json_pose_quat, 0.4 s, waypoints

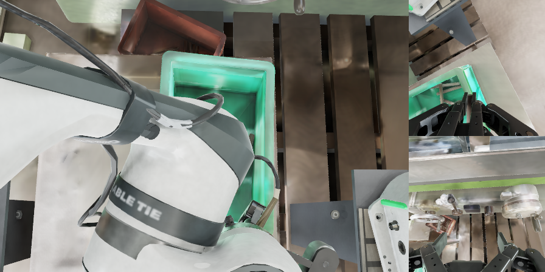R 346 -493 467, 49 2 -87, -4 -100 -4, 89. L -43 -87 189, 6 -10 -99, -87 47 -10, 12. Camera 1 -7 809, 18 -5 -98, 0 -100 5
{"right": {"position": [0.346, -0.493, 0.467], "rotation": [0.016, -0.967, 0.025, -0.254], "gripper": 0.089}, "left": {"position": [-0.043, -0.087, 0.189], "rotation": [0.003, -0.510, 0.858, -0.058], "gripper": 0.012}}

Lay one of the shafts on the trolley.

{"left": {"position": [-0.090, -0.093, 0.152], "rotation": [0.024, -0.629, 0.773, -0.080], "gripper": 0.000}}
